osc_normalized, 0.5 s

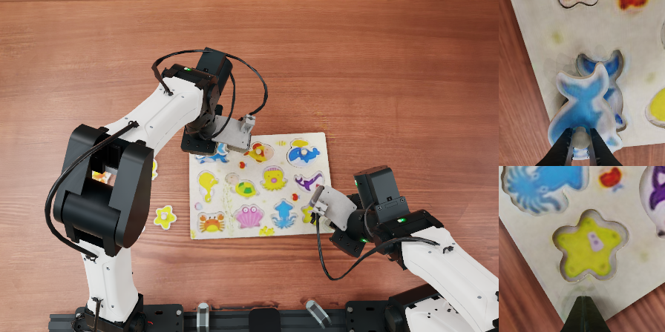R 184 -138 25, 22 39 -89, 86 -52 -1, 0. L 358 113 41, 2 1 -100, -99 17 -2, 10. Camera 12 19 880, 33 0 -94, -2 -100 -1

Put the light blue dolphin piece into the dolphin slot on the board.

[0.008, -0.005, 0.005, 0.000, -0.008, 0.000, 1.00, -0.010, 0.002, -0.038, 0.006, 0.028, -0.040, 1.00]
